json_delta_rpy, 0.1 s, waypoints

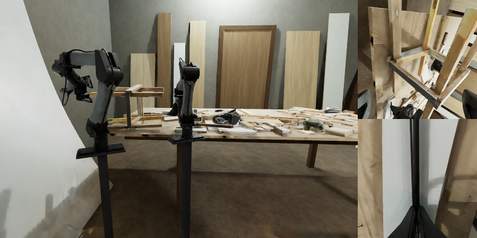R 174 -296 37, -5 -10 -99, -91 42 0, 6. L 246 262 264, 65 -47 -60, 64 -10 76, 98. Camera -889 233 333, 89 -41 -20, -42 -91 1

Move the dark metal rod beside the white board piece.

{"right": {"position": {"x": 1.4, "y": 3.4, "z": -3.4}, "rotation": {"roll": 1.4, "pitch": 0.0, "yaw": 0.9}, "grip": 0.00}, "left": {"position": {"x": -0.1, "y": 0.1, "z": -0.2}, "rotation": {"roll": -0.3, "pitch": 0.4, "yaw": 0.1}}}
